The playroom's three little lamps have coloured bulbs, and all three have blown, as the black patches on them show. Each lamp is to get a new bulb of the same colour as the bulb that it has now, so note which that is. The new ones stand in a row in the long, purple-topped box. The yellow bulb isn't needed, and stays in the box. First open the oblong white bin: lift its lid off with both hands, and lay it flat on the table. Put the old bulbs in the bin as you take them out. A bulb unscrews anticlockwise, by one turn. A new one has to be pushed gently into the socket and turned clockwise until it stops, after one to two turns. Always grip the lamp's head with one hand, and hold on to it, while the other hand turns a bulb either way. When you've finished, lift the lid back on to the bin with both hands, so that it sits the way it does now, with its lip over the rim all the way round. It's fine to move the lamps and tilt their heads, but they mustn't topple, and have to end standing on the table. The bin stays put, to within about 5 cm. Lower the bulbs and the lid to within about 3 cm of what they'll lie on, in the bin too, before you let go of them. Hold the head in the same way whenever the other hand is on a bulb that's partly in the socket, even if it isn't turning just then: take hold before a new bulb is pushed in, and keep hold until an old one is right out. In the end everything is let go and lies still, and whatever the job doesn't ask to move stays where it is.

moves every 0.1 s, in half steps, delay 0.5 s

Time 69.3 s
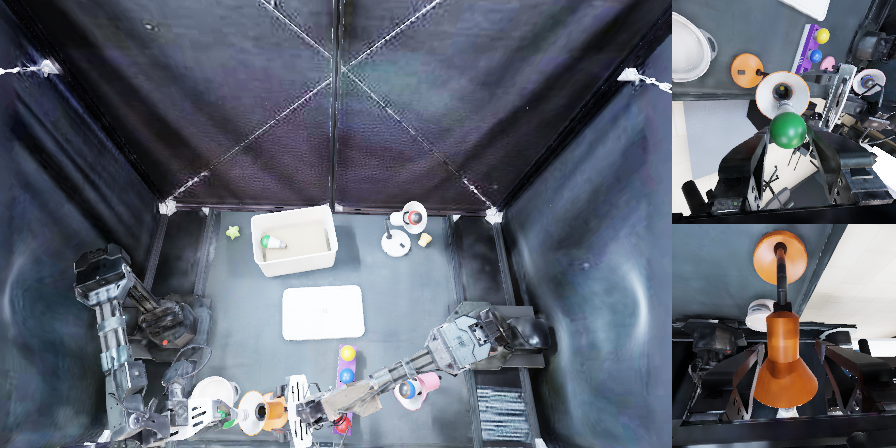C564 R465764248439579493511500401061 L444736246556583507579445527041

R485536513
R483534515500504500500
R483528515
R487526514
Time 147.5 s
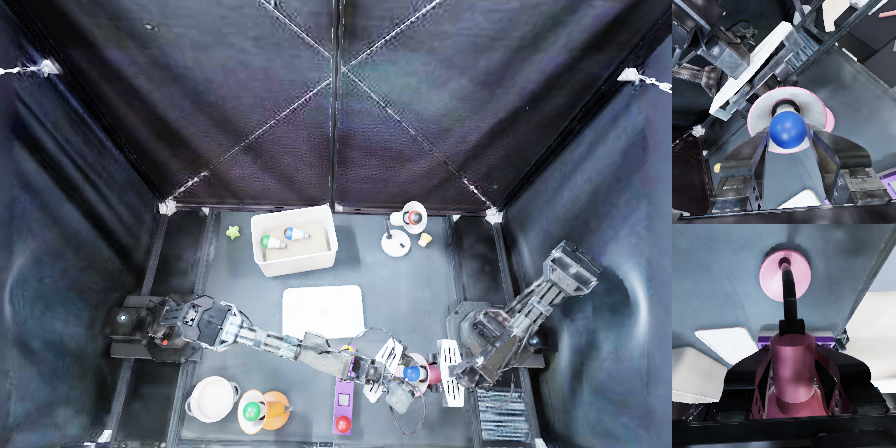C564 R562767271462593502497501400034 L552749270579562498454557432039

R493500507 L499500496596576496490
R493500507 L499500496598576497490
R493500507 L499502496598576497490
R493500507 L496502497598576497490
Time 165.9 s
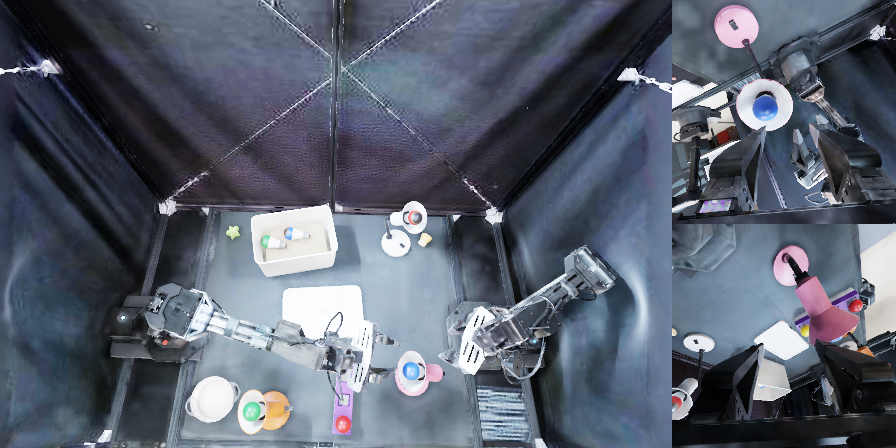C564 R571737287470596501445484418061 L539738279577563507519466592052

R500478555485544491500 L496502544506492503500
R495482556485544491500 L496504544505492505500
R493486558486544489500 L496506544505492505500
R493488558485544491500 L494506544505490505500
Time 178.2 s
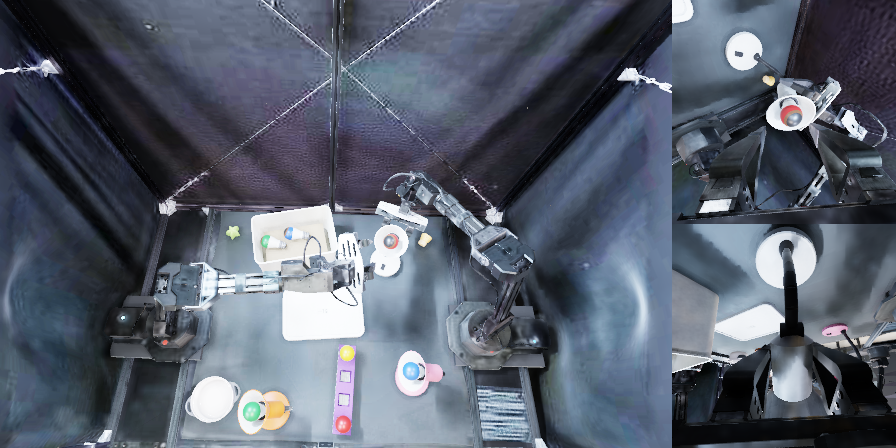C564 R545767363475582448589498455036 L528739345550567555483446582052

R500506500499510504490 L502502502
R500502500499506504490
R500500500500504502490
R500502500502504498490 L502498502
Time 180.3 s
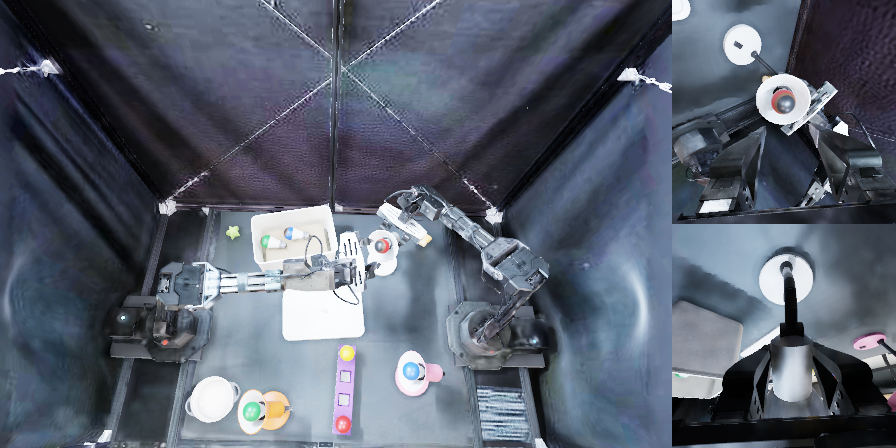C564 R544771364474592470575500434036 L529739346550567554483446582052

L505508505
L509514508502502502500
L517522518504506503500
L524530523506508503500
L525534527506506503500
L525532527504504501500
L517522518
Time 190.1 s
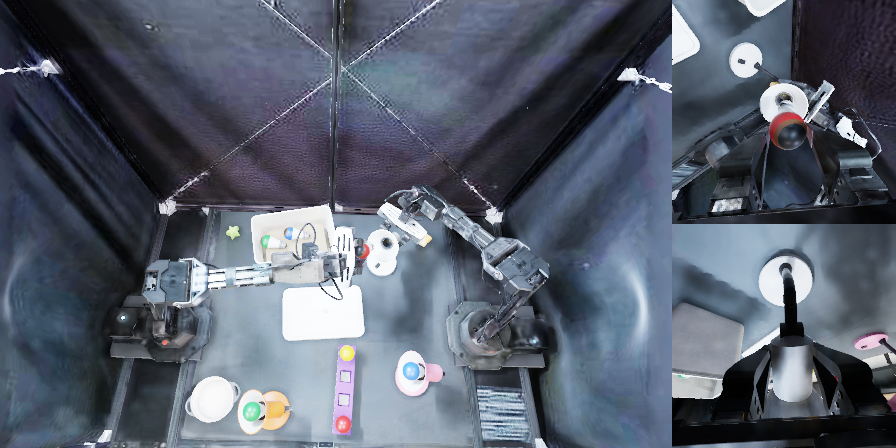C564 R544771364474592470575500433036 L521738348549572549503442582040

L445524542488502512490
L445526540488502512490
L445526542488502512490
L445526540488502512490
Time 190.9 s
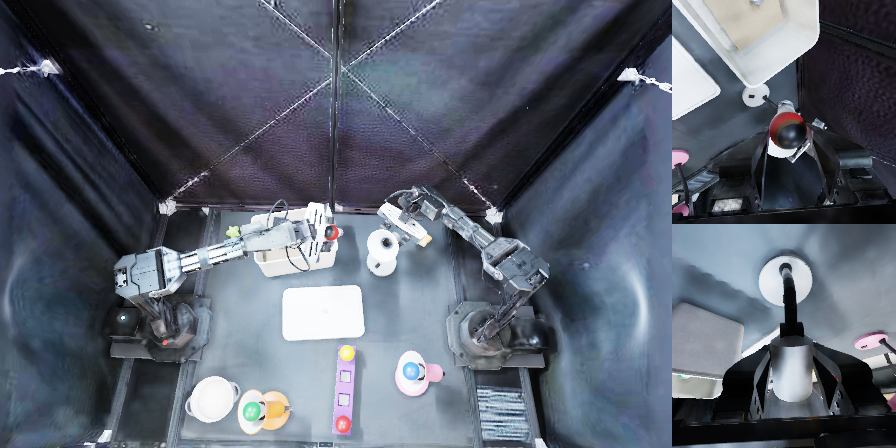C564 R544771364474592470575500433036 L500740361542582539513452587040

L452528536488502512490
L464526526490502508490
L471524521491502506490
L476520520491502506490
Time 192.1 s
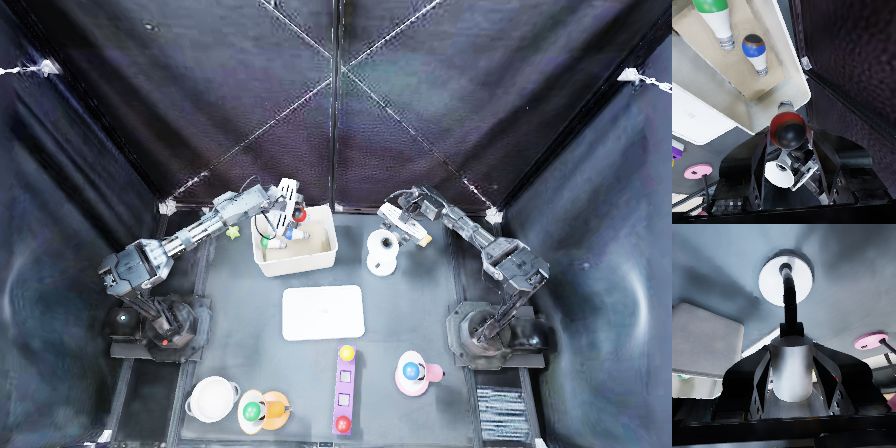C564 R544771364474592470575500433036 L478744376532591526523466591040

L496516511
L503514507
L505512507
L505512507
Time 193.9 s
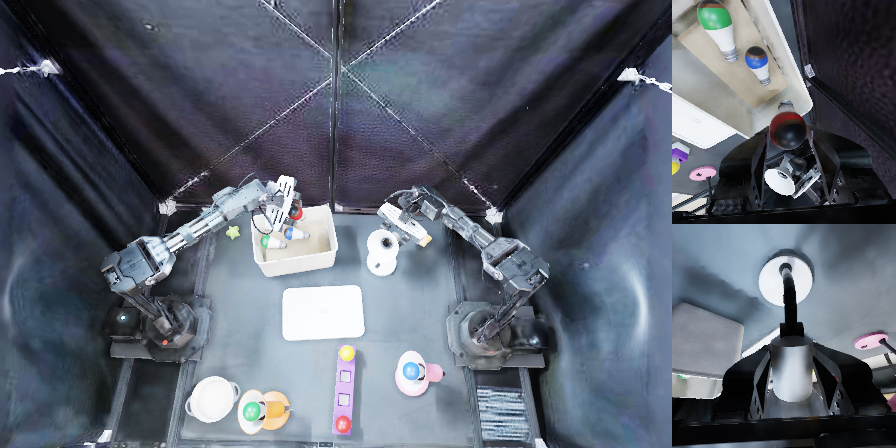C564 R544771364474592470575500433036 L476747378530593522525470592040

L488548455500508500490
L489550461502506500490
L493554472
L496552481
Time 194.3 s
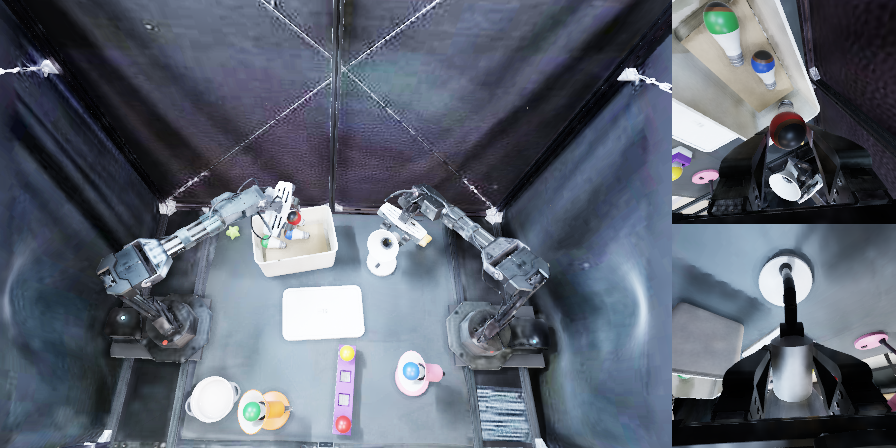C564 R544771364474592470575500433036 L474752376530593522526470592040

L496540487
L498536491
L498536491
L498536489
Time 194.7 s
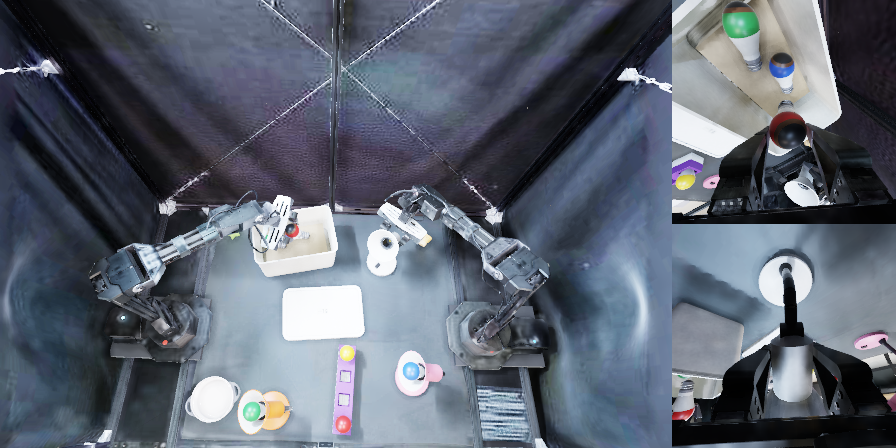C564 R544771364474592470575500433036 L472760370531593521529470591040

L496534489
L498530489
L498524489
L498524489
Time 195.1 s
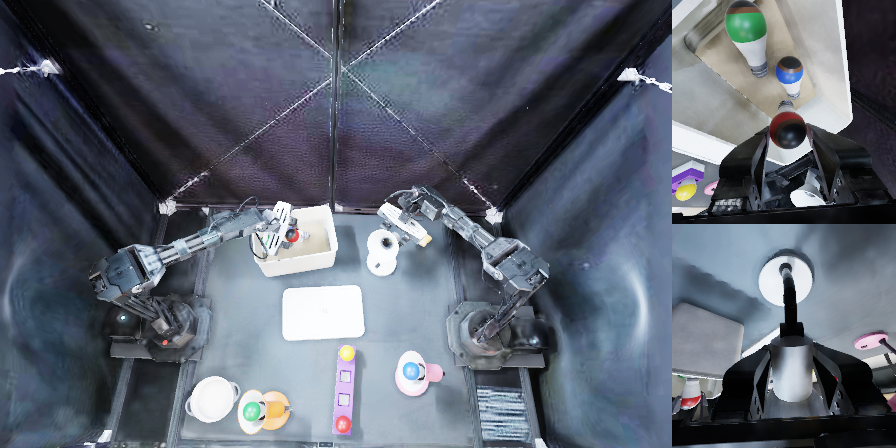C564 R544771364474592470575500433036 L472766369532592522529468590040

L498526489
L496528489
L496522489
L496518489
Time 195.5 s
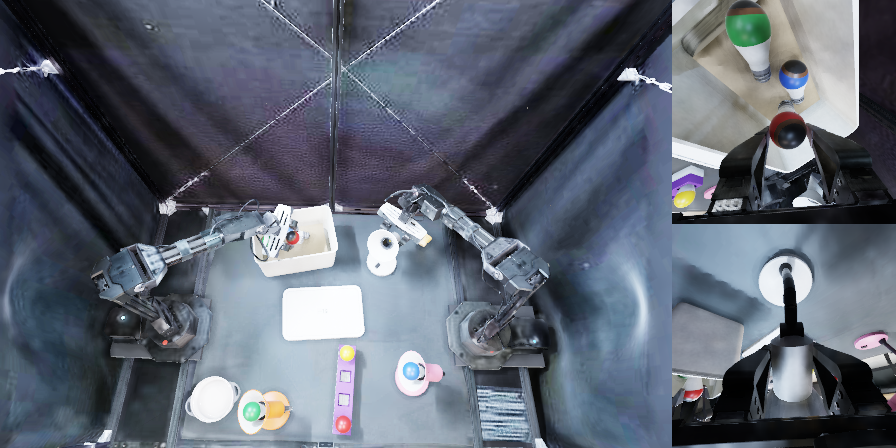C564 R544771364474592470575500433036 L472769369532592522529468590040

L498514489
L498512489
L496512489
L498512489
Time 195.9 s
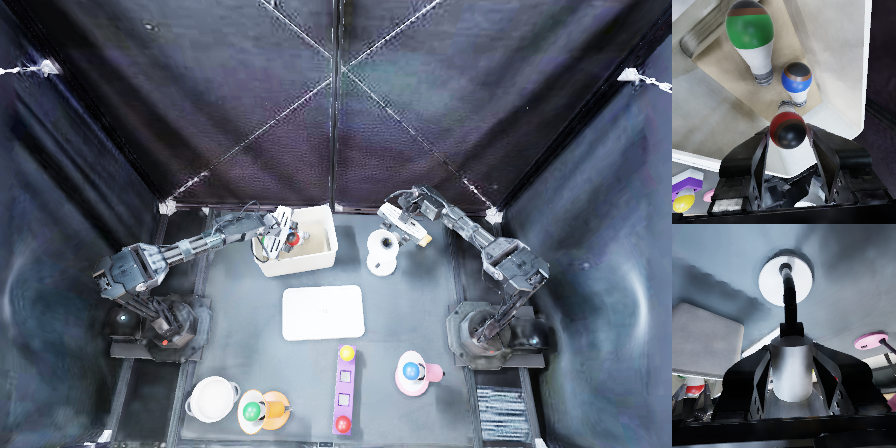C564 R544771364474592470575500433036 L472772369532592522529468590040

L498508491
L499504496
hold
hold
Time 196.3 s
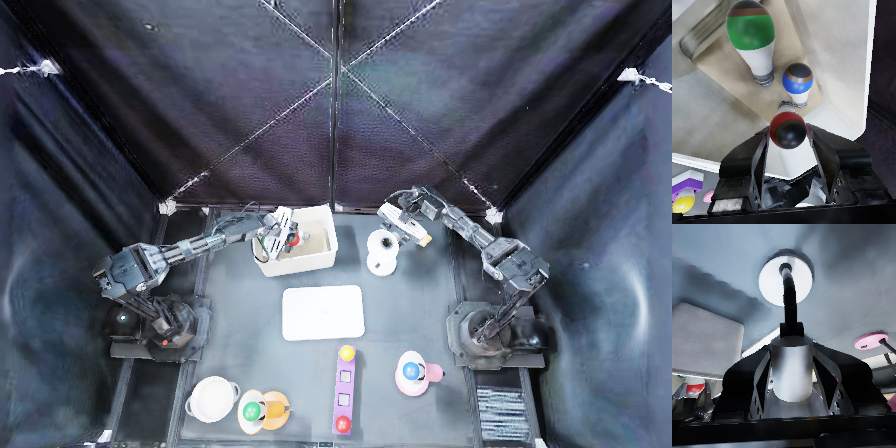C564 R544771364474592470575500433036 L472772369532592522529468590040

hold
L500502500498500500514
L500500500498500500513
L500498500500500500511
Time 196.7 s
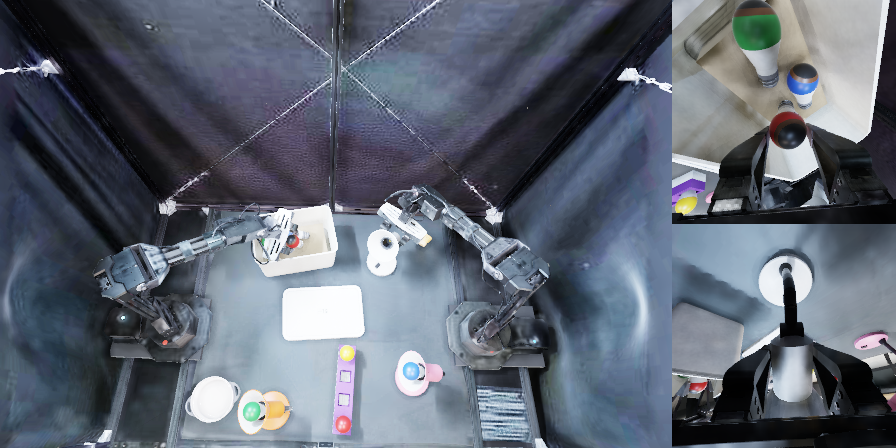C564 R544771364474592470575500433036 L472774368531593521530469590040

hold
hold
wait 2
L500486500
L500474500
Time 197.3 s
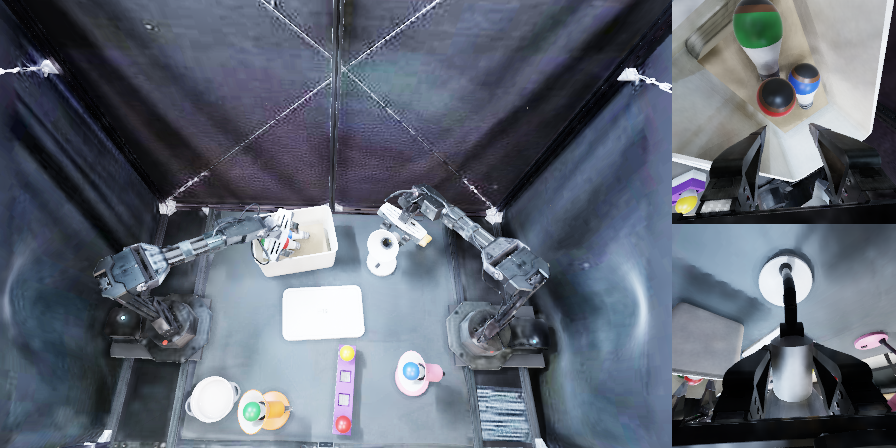C564 R544771364474592470575500433036 L472774368531593521529470591051

L504444501500502498500
L508418502502506498500
L511412488504510499500
L513420474504514501500
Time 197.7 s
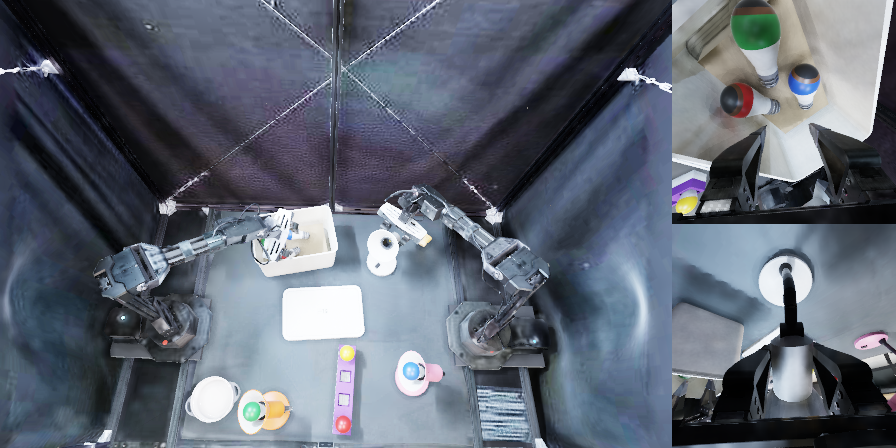C564 R544771364474592470575500433036 L472774368531593521530470591051

L519440455504518503500
L521458443503520505500
L524474438506520503500
L525482436506520503500
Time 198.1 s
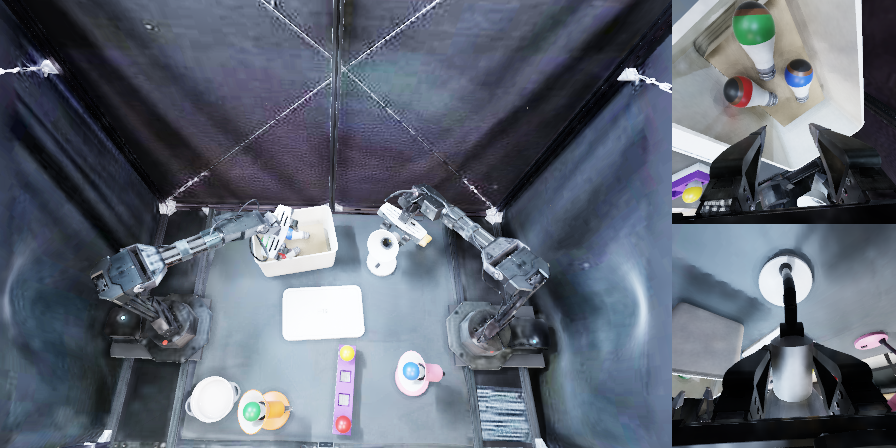C564 R544771364474592470575500433036 L471767367529594519532471590051

L523488435504518503500
L521494435503518505500
L520494437503518505500
L521496435503518505500
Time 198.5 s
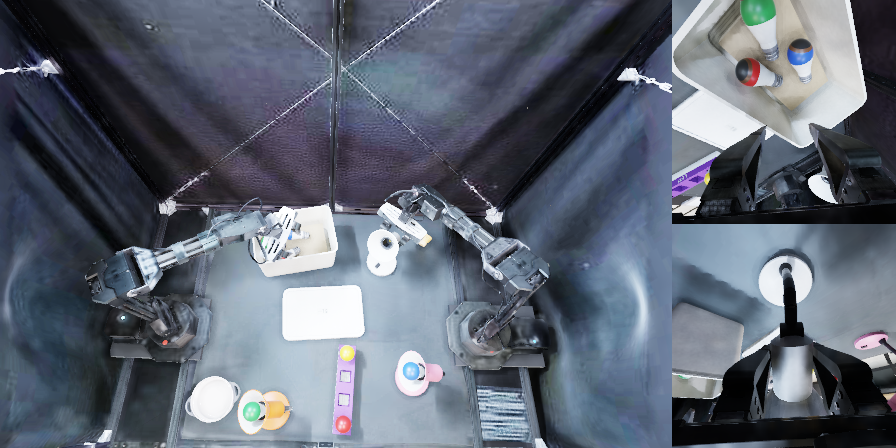C564 R544771364474592470575500433036 L474759359527595517542472586051

L521498435502518502500
L523500435502518502500
L522504437501518504500
L523504435501518506500
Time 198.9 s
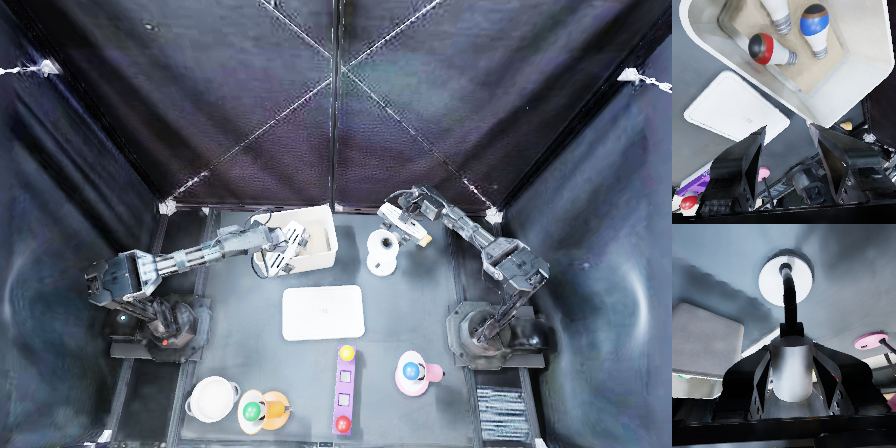C564 R544771364474592470575500433036 L477759348526595516553472580051

L523504435501518504505
L523502435501518504505
L523504433501518504500
L523502433501518504500
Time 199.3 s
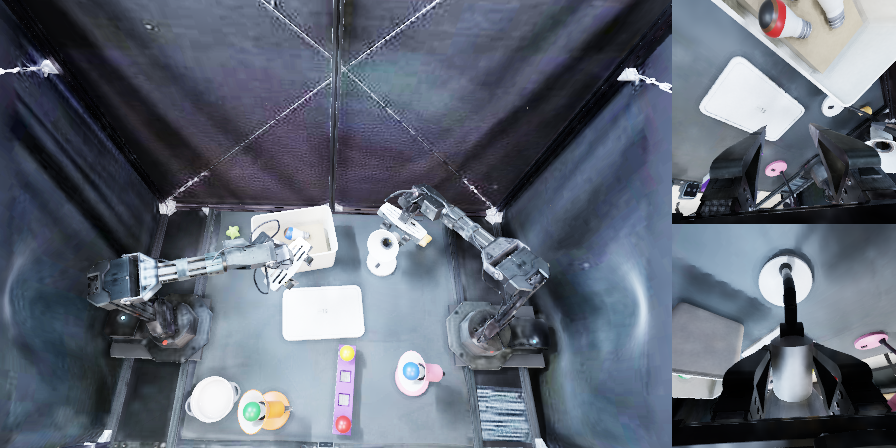C564 R544771364474592470575500433036 L480760336525596514562473574051

L523504433501518504500
L525502434501518504500
L525502436502516502500
L523502433502518502500
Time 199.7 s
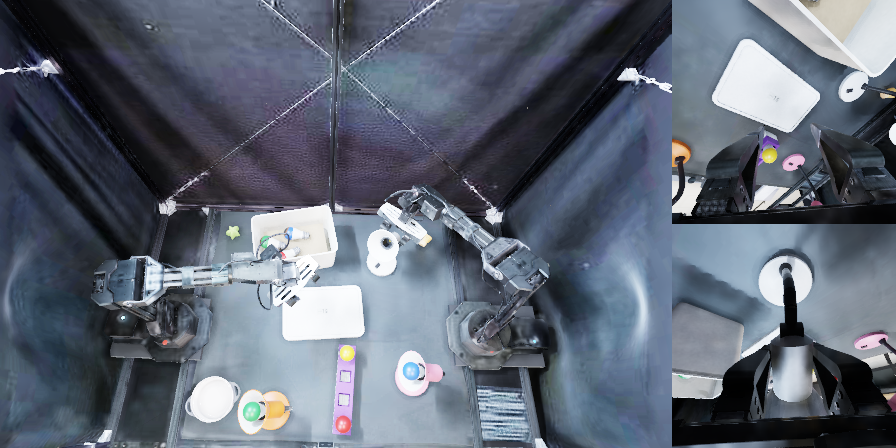C564 R544771364474592470575500433036 L483761325522597511571476566055

L523502433502518502500
L523502433499518504500
L523502433499518504500
L523500433500518502500
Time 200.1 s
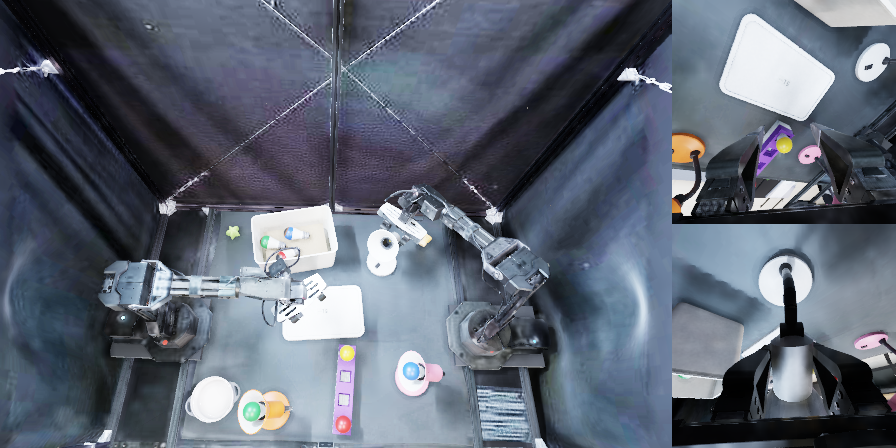C564 R544771364474592470575500433036 L487763313520598509579479557056

L524500431500520502500
L524500429499520504500
L524500431499520504500
L522502431500520502500
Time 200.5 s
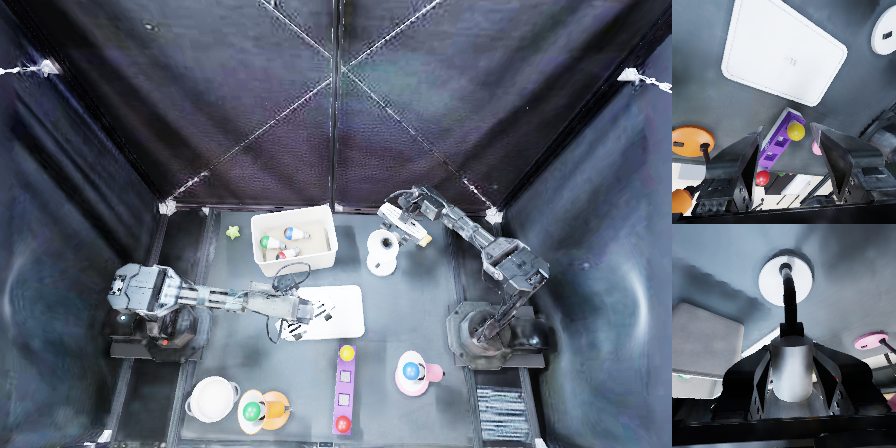C564 R544771364474592470575500433036 L490764302518598508585481549056

L522500431498520502500
L522500429498520502500
L522498431498520502505
L522498429498520502505
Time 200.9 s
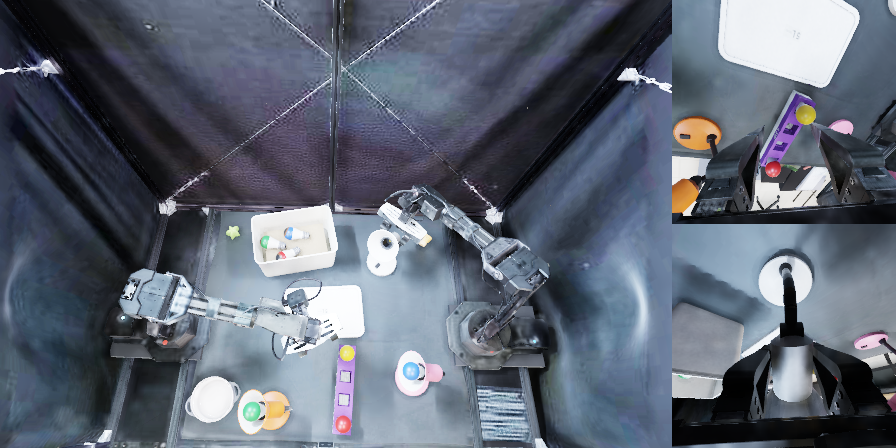C564 R544771364474592470575500433036 L494766290515599506591484539056

L522498429498520502500
L520498429498520502500
L520498429498520502500
L520498429498520502500
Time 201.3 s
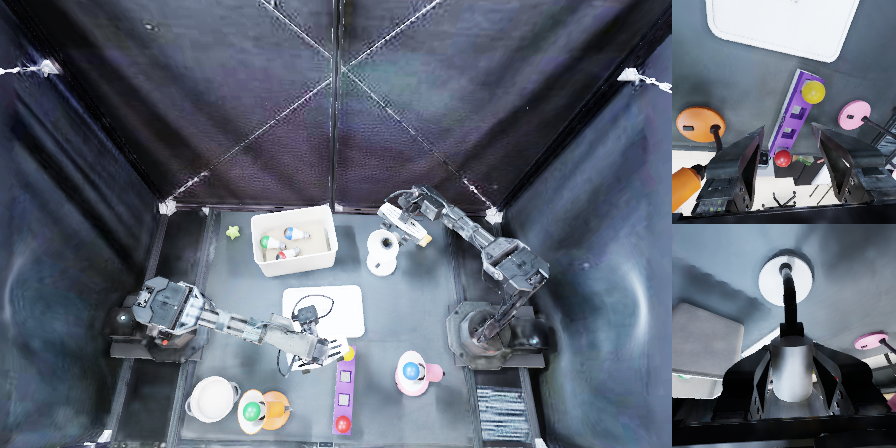C564 R544771364474592470575500433036 L497768279513599504595486529057

L520496429498520502500
L520494429496520501500
L520494430496520499500
L518494436496518499500
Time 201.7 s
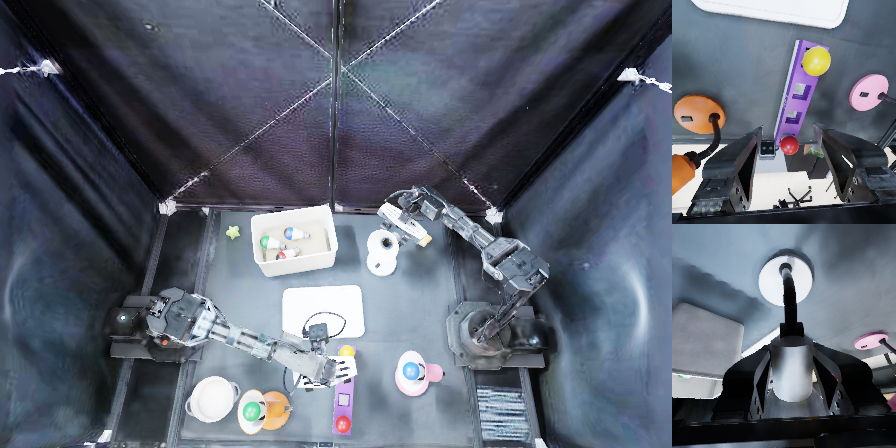C564 R544771364474592470575500433036 L500770267511599501598489517060

L513490452498512500500
L512490460496510499500
L509486465496510497500
L508486467496510497500
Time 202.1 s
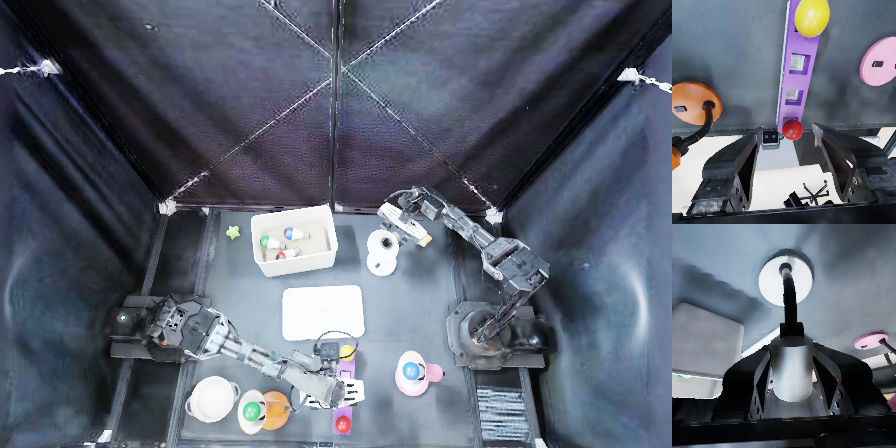C564 R544771364474592470575500433036 L504771256508600499600492506060

L508486471498508498500
L507484473498508498500
L503484482496506497500
L503482482496504497500
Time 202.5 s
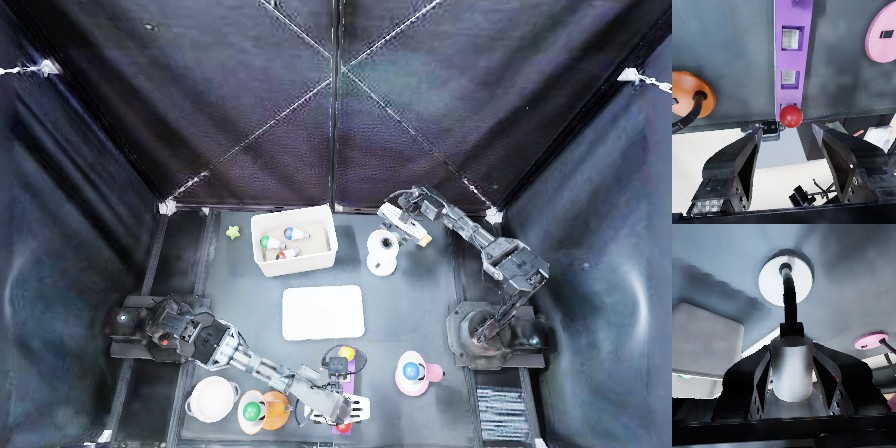C564 R544771364474592470575500433036 L506773248507600498600493499060

L504484480496504497500
L505484476496506497500
L502484478496506497500
L501482486499504496500
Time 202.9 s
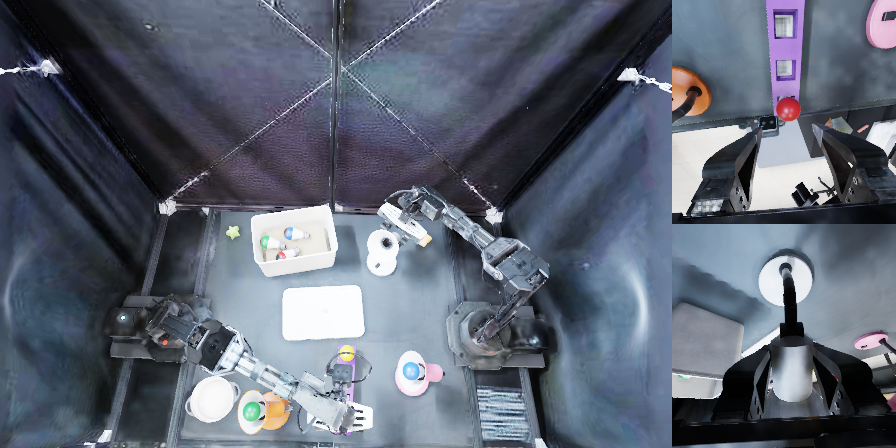C564 R544771364474592470575500433036 L507773244506600498600494494060

L502482490
L503482494
L501482494
L501480494
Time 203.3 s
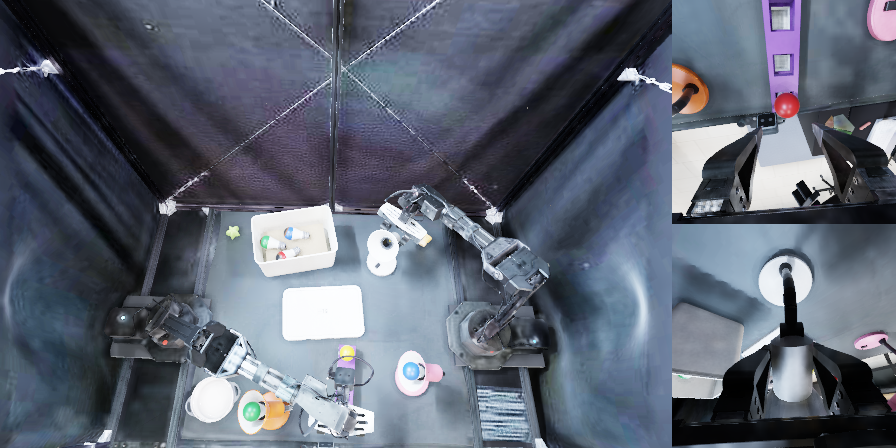C564 R544771364474592470575500433036 L508774242505600497600495493060

L501484494
L501486496
L500490500
L500490500
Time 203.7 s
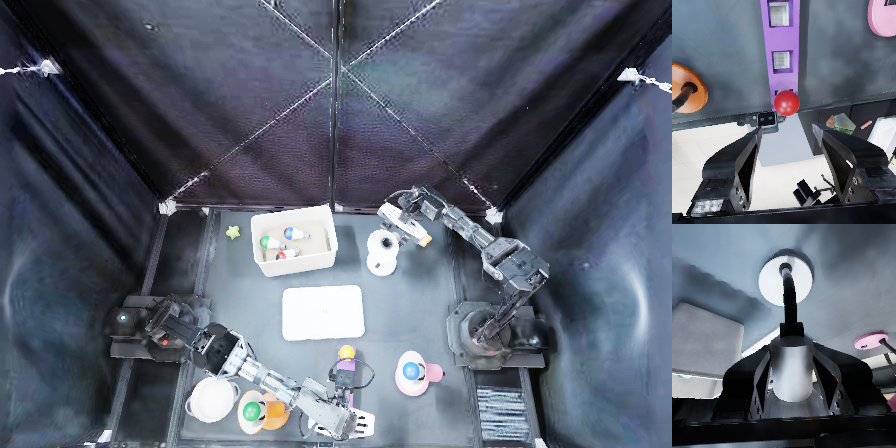C564 R544771364474592470575500433036 L508774241505600497600494492060

L500492500
L500492500
L500492500
L500494500
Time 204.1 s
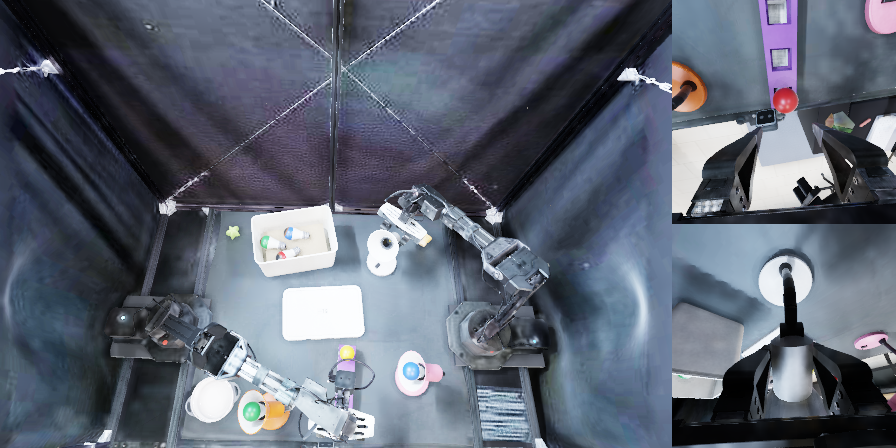C564 R544771364474592470575500433036 L508773240506600497599494491060

hold
hold
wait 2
L502510500500500502500
L502520500501500504500
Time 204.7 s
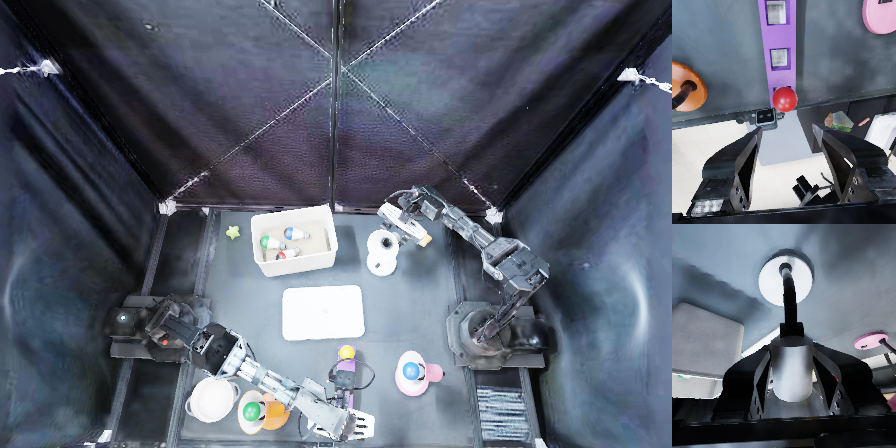C564 R544771364474592470575500433036 L508772240507600496599493491060

L506540501503500507500
L508564502504500509500
L507576503506500511500
L507574503504500511500
L506558503502498509500
L503550505503498507500
L503546505
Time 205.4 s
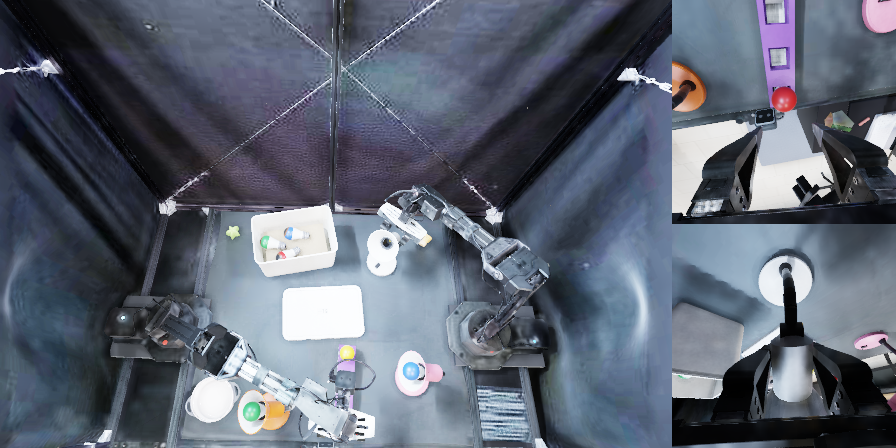C564 R544771364474592470575500433036 L508773240506600497599494491060

L503546507
L500548508503498505500
L500544510503498507500
L498544508503498507500
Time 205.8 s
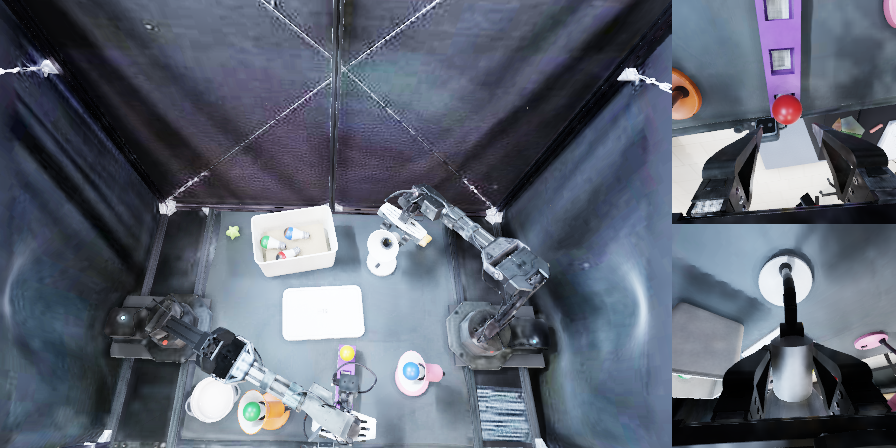C564 R544771364474592470575500433036 L509782240502600498599498490060

L497544507503498507500
L497544507503498505500
L497540507503498505500
L498532510
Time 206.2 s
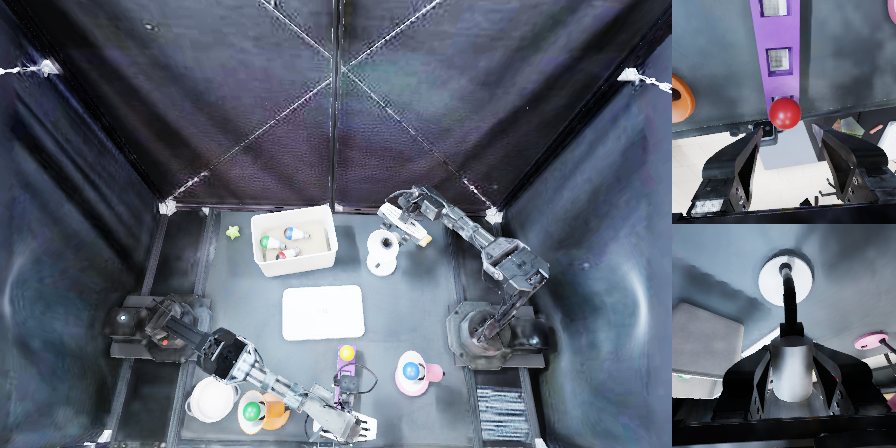C564 R544771364474592470575500433036 L510785239503600498599497490060

L498526510501498504500
L498524510501498504500
L498520508
L497518507501498504500
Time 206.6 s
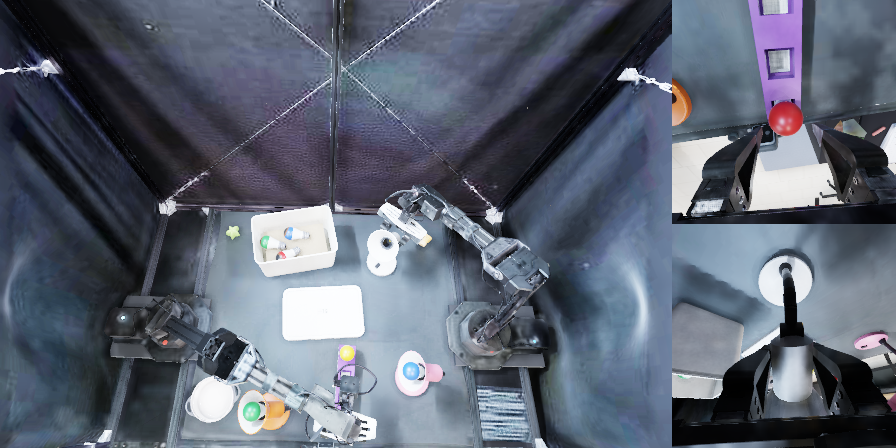C564 R544771364474592470575500433036 L510788239502600498599498490060

L498516508
L501514506
L501510504
L500506502
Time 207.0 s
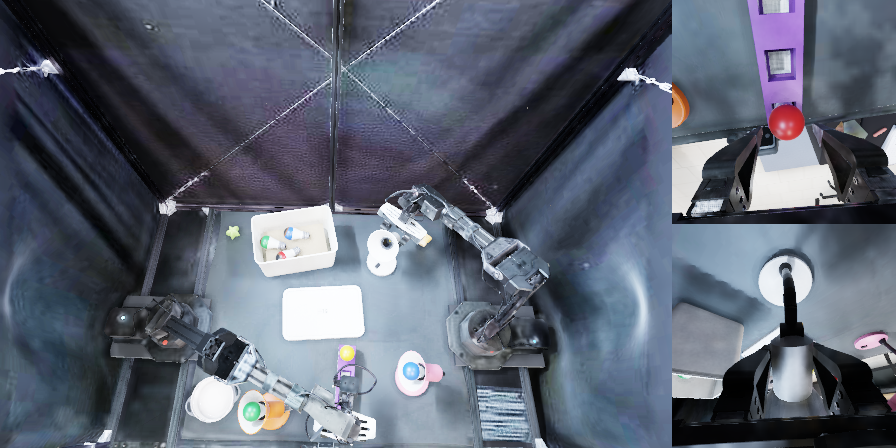C564 R544771364474592470575500433036 L509789239502600499599498490060

hold
hold
L500502500502500500460
L500500500502500500460
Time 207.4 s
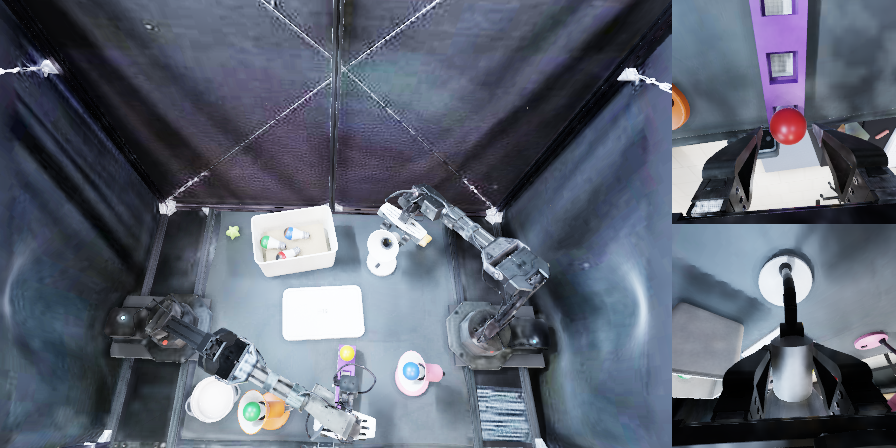C564 R544771364474592470575500433036 L509791240501600499600499490060

L500498500500500500460
L502496498500500500462
L500496498500500500462
L500496498500500500462
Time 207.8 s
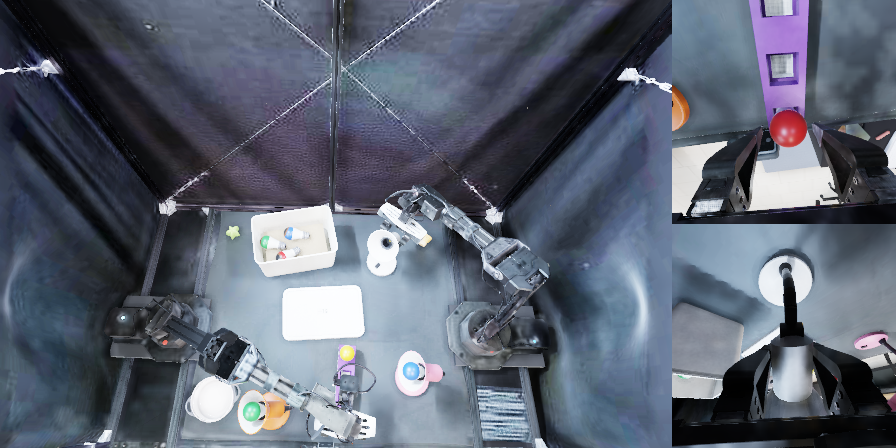C564 R544771364474592470575500433036 L509791240500600499600499490053

L502486498
L500478498
L500460500
L500446500498500498490
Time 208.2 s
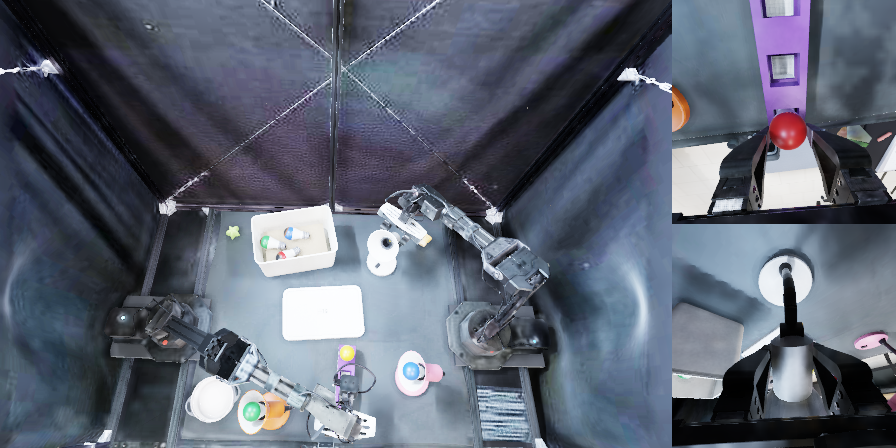C564 R544771364474592470575500433036 L509792240500600500600500490039

L498434502497498493490
L495424505498496491490
L491406515501488486490
L483400525503480484490
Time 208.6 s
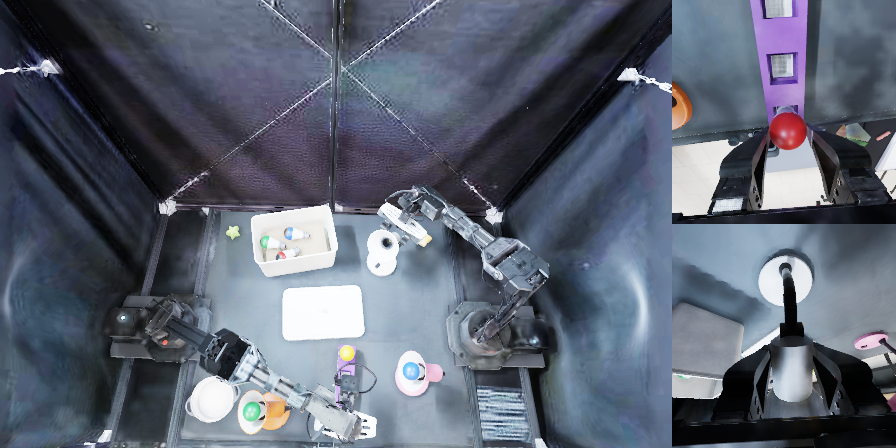C564 R544771364474592470575500433036 L509789240500600500600500490039

L485412538507476485490
L489422545509476485490
L494442552509476487490
L501452559507476487490
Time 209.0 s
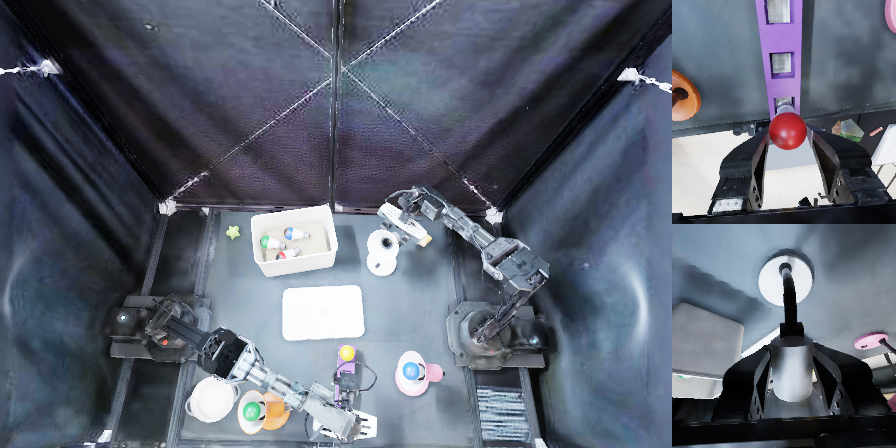C564 R544771364474592470575500433036 L509781241502600499600498492039

L506458564507476487490
L509462569507476487490
L511468571507476487490
L511468569507476487490
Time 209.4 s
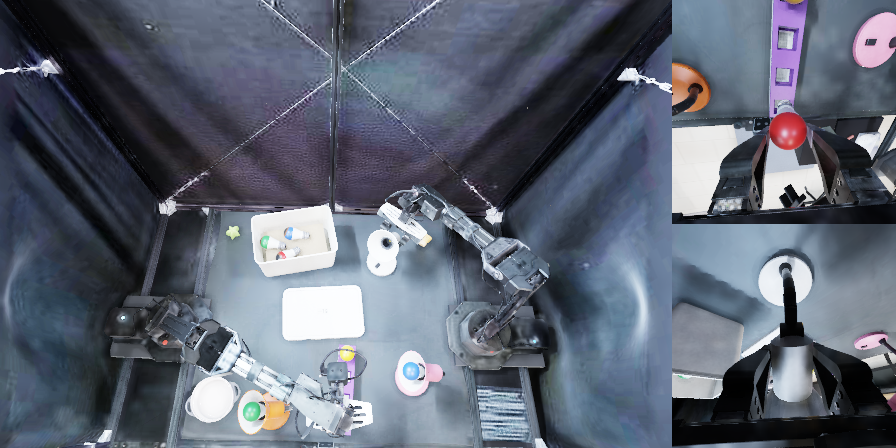C564 R544771364474592470575500433036 L507768248510599505599490507039

L511472569507476487490
L511472567507476487490
L511472569505478485490
L509472569505478485490
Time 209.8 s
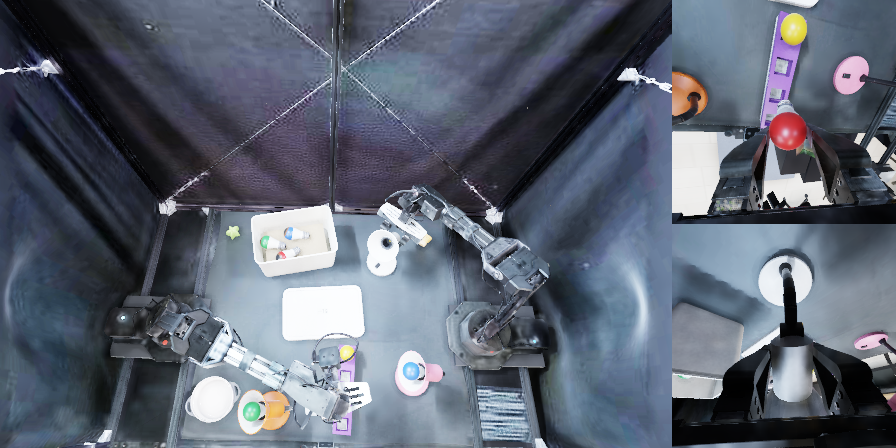C564 R544771364474592470575500433036 L508762258516598511596482521039

L511472571505478485490
L511474569505478487490
L511474569505478485490
L511474571505476485490
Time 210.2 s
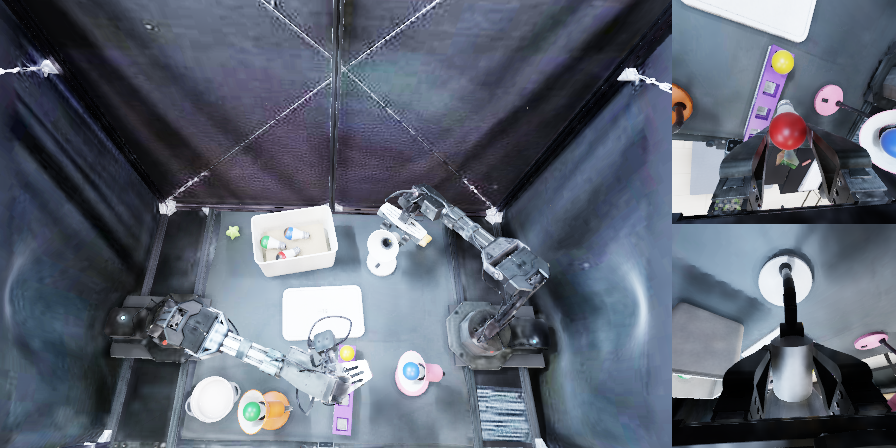C564 R544771364474592470575500433036 L511758269521596517591474534039

L511474569505478485490
L509474569505478485490
L511474569503478482490
L509476569503480482490
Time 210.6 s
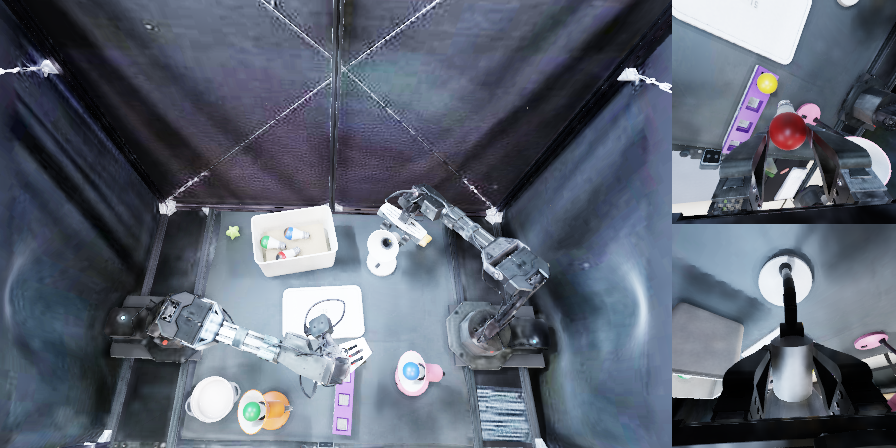C564 R544771364474592470575500433036 L513755281526594523583466545039

L509476569503480482490
L511476571503480482490
L511476569503480482490
L509476567503480482490
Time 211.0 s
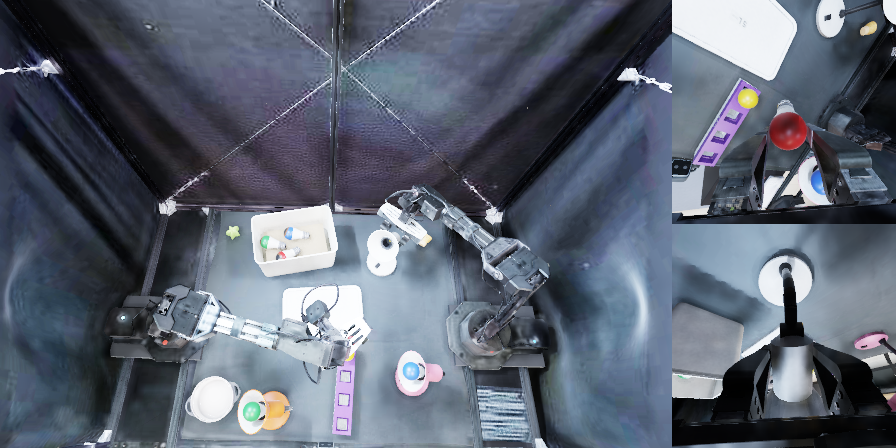C564 R544771364474592470575500433036 L516751292531590529572458555039

L509476569503480482490
L509476569503480482490
L509478569501482482490
L509476569502482480490
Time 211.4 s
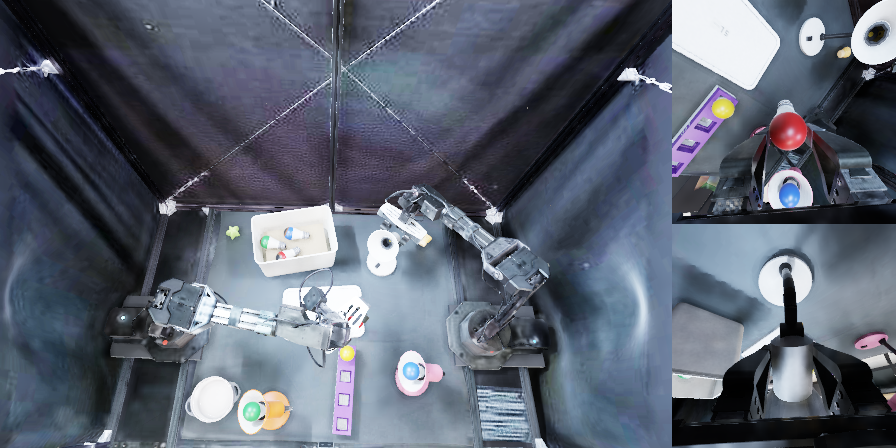C564 R544771364474592470575500433036 L518748304536587535559450563039

L511476569502482480490
L511476567502482480490
L509478567502482480490
L511478567502482480490
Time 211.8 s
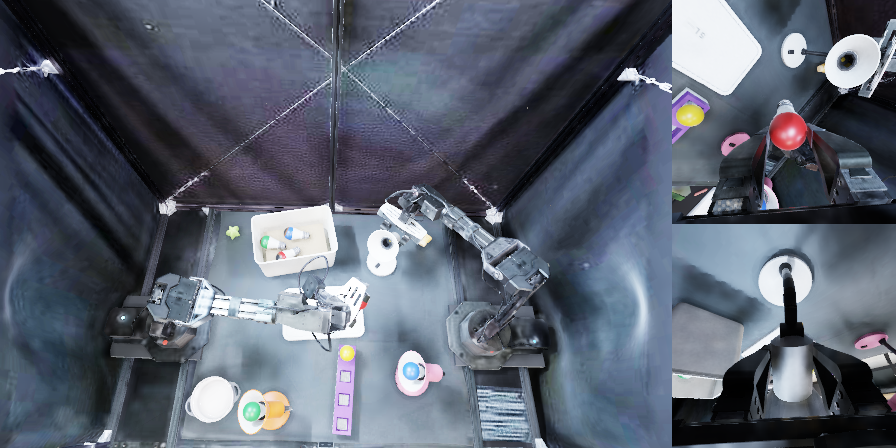C564 R544771364474592470575500433036 L520744315540582541545444570039

L511480569502482480490
L513482568502484480490
L518494565502484480490
L521506561501486482490
